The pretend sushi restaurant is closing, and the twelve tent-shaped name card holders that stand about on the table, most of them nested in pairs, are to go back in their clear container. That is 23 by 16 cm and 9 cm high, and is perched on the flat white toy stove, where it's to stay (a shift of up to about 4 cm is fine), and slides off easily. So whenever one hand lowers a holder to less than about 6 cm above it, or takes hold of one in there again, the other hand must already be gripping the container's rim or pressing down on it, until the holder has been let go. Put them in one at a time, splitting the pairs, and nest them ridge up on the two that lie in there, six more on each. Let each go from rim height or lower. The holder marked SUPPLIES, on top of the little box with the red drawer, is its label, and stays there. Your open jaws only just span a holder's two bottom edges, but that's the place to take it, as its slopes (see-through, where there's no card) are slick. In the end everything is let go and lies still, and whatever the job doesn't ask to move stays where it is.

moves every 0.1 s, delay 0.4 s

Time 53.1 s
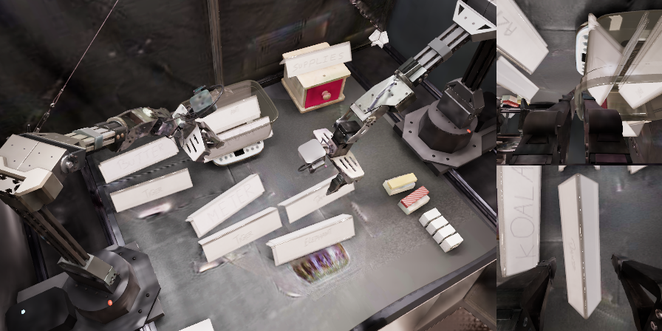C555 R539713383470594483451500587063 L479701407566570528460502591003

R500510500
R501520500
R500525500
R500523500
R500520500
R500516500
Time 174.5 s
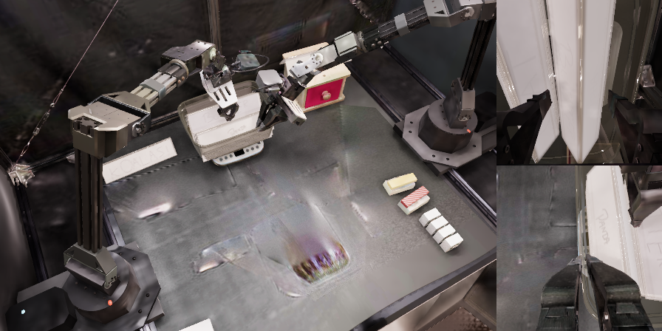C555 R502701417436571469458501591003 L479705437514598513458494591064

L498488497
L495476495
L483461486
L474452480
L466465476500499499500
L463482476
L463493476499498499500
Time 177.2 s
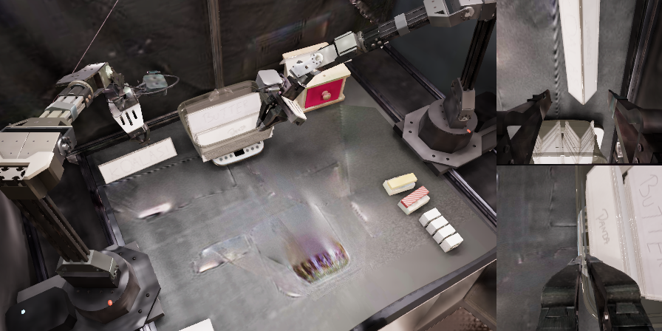C555 R502701417436571469458501591003 L426703413516598509455499589064

L498517496
L499517496
L499516496
L499515496
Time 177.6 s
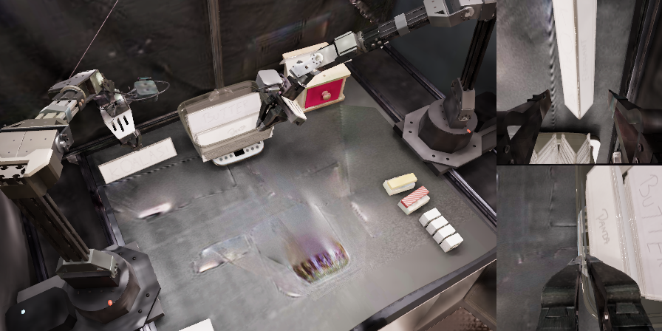C555 R502701417436571469458501591003 L422706413516598509455499589064

L499515495
L500513496
L500511496
L501509496
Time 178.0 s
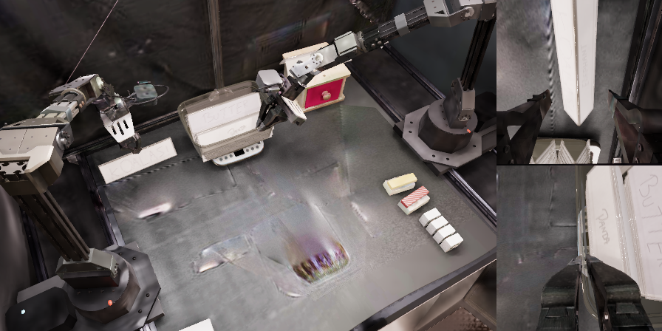C555 R502701417436571469458501591003 L421709413516598509454499589064

L500509496
L500508496
L501508496
L501506497
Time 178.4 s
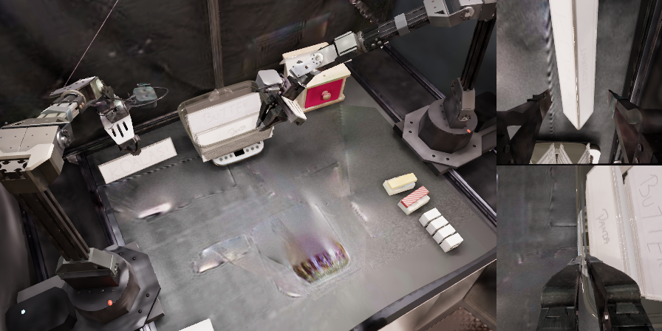C555 R502701417436571469458501591003 L421710413516598509454499589064

L501504498
hold
hold
hold
hold
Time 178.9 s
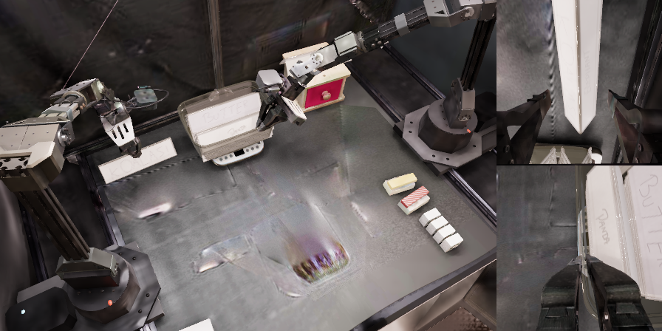C555 R502701417436571469458501591003 L421712412516598507454501589064

L500510500
L500519501500499500500
L500524500
L500524500
L499520500500498500500
L499516500
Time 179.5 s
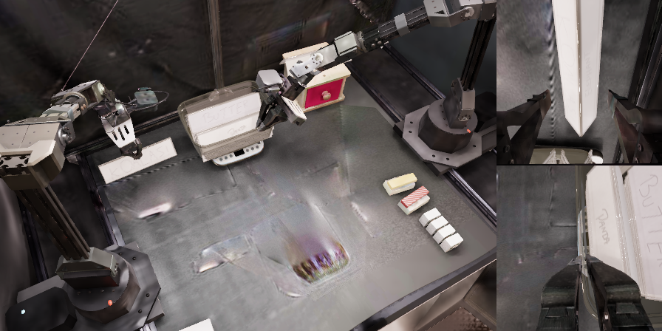C555 R502701417436571469458501591003 L421715412516598507454502589064

L499513500
L499508500
L500506500
L499507500
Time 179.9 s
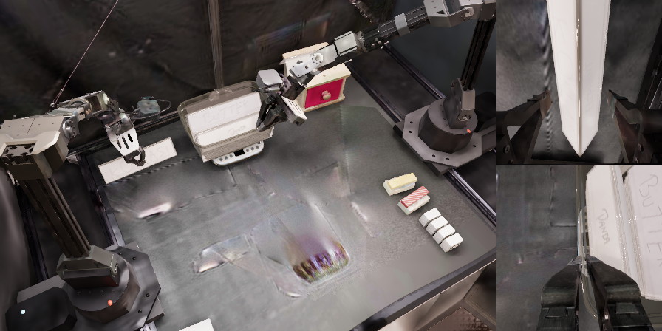C555 R502701417436571469458501591003 L421723412516598507452502588064

L499508500
L499507500
L500508499
L499506499
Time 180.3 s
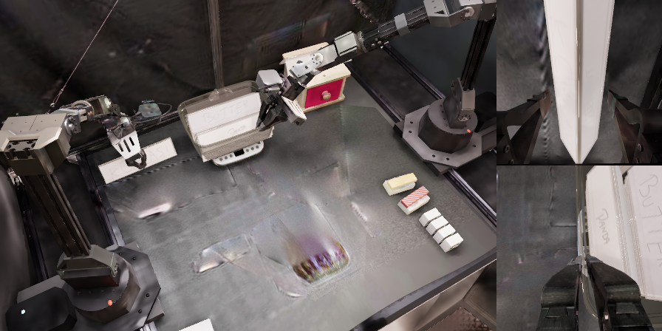C555 R502701417436571469458501591003 L421726412516598507452502588064

L499503499
hold
L499502499
hold
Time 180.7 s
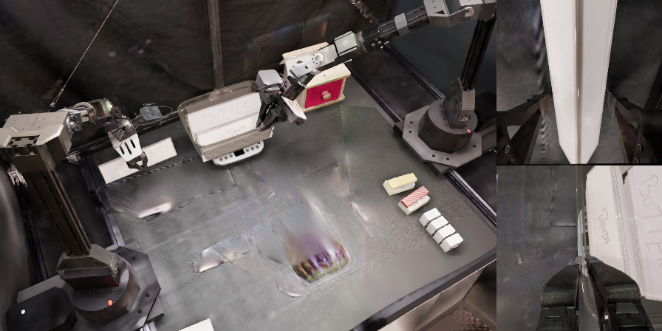C555 R502701417436571469458501591003 L421728412516598507452502588064

hold
L499502499
L499502499
hold
L500502499500500500460
L499502499500500500460
L499502499500500500460
L499502499500500500460
L499502499500500501460
